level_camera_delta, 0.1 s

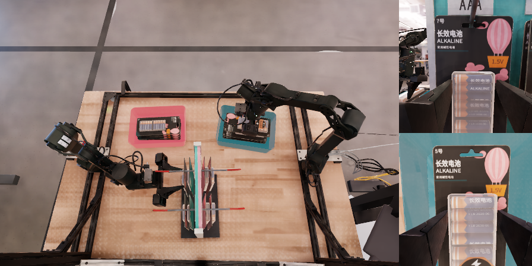R 184 929 485, -23 97 5, 17 -1 98, 56. L -74 804 209, 98 -22 2, 2 1 -100, 50. Camera 1026, -1 91 42, 100 1 0

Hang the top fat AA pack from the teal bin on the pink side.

R500494497502500501459 L500500500500500500529
